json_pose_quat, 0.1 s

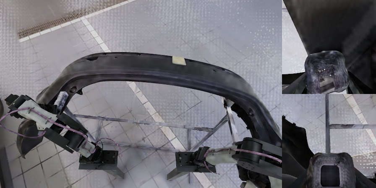R -32 -510 1144, 57 -2 -82, 7 100 2, 40. L 195 494 1314, 44 -4 -90, 4 100 -3, 43. Camera -168 11 2097, 52 3 -85, 2 -100 -2
{"right": {"position": [-0.032, -0.510, 1.144], "rotation": [0.299, 0.037, 0.953, 0.001], "gripper": 0.040}, "left": {"position": [0.195, 0.494, 1.314], "rotation": [0.226, 0.017, 0.974, -0.019], "gripper": 0.043}}

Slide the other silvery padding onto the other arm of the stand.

{"right": {"position": [-0.020, -0.514, 1.144], "rotation": [0.300, 0.035, 0.953, -0.005], "gripper": 0.000}, "left": {"position": [0.195, 0.495, 1.314], "gripper": 0.000}}
